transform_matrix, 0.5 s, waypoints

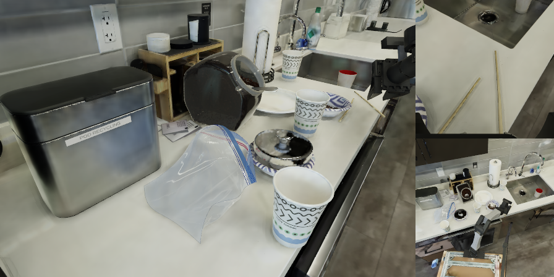R 445 -281 55, 68 -37 -63, -49 -87 -1, 47. Camera 1 567 384, 75 -39 -53, -46 -89 1
matrix: 0.543 -0.488 0.683 0.445 -0.317 -0.873 -0.372 -0.281 0.777 -0.015 -0.629 0.055; gripper: 0.047

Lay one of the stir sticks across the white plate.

matrix: 0.523 -0.493 0.695 0.482 -0.293 -0.870 -0.396 -0.328 0.800 0.003 -0.600 0.043
